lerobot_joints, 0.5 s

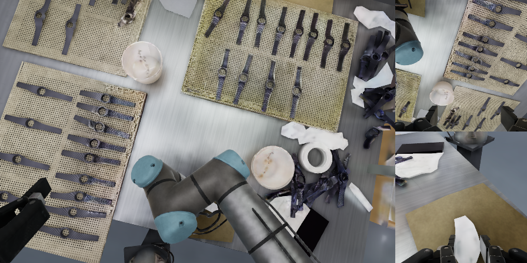R joints 119 -53 84 -79 -100 -10, 271 132 38, -34 -60 -73, -87 49 0, 38. L joints 73 -126 111 -104 -81 -15, 341 457 431, 48 16 -86, -30 95 1, 88. Camera 443 226 708, 10 -2 -99, 20 -98 4
{"right_j1.pos": 119.1, "right_j2.pos": -53.2, "right_j3.pos": 84.5, "right_j4.pos": -79.0, "right_j5.pos": -99.7, "right_j6.pos": -10.4, "right_grip.pos": 43, "left_j1.pos": 72.7, "left_j2.pos": -126.3, "left_j3.pos": 110.7, "left_j4.pos": -103.5, "left_j5.pos": -80.6, "left_j6.pos": -14.6, "left_grip.pos": 100}

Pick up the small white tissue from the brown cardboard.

{"right_j1.pos": 119.1, "right_j2.pos": -53.7, "right_j3.pos": 84.1, "right_j4.pos": -78.6, "right_j5.pos": -99.6, "right_j6.pos": -10.3, "right_grip.pos": 0, "left_j1.pos": 72.7, "left_j2.pos": -126.3, "left_j3.pos": 110.7, "left_j4.pos": -103.5, "left_j5.pos": -80.6, "left_j6.pos": -14.6, "left_grip.pos": 100}
